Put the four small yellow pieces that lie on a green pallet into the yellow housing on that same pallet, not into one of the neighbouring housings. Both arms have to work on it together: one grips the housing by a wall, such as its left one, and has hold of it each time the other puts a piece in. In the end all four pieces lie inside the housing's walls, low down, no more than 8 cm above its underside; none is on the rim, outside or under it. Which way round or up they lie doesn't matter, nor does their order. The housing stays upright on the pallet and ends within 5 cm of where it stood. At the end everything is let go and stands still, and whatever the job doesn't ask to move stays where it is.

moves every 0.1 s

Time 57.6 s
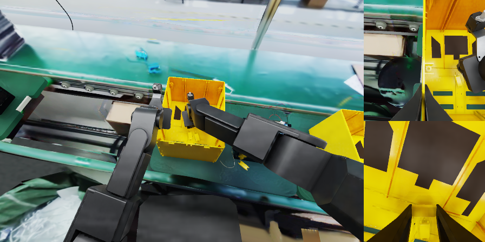C561 R514664335498599513598499520033e569588284 L481632329508584554599500486003e445610234

R490497503
R490495503
R489495503
R489495503
R489495503
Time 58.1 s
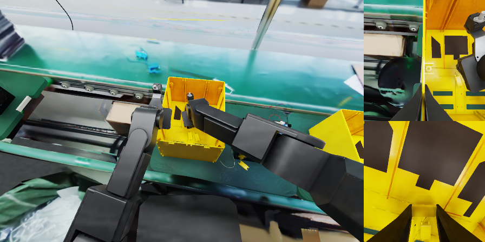C561 R513664335498599512598500520033e568588284 L481632329508584554599500486003e445610234

R491495503
R497496503
R501498502
hold
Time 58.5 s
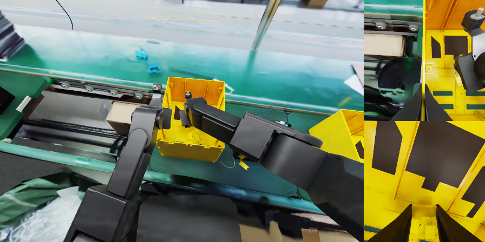C561 R511663336497599513598500520033e567588285 L481632329508584554599500486003e445610234

hold
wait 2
R500499500499500500519
R500499500499500500519
R500499501500500500512
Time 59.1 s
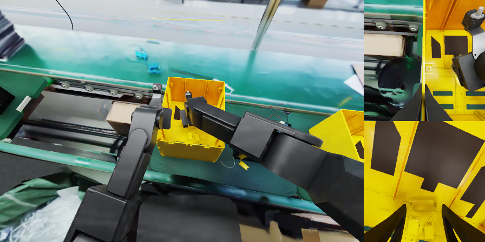C561 R511663336497599512598501520050e567588285 L481632329508584554599500486003e445610234

hold
hold
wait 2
R499492499501500500500
R499485498502500500500
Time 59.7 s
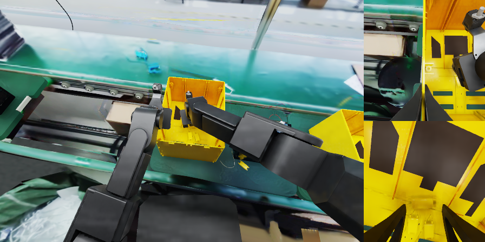C561 R511662336497599512598501519050e568588285 L481632329508584554599500486003e445610234

R499471497507498502500
R504462495510498502500
R514454487514497502500
R515450478517496503500
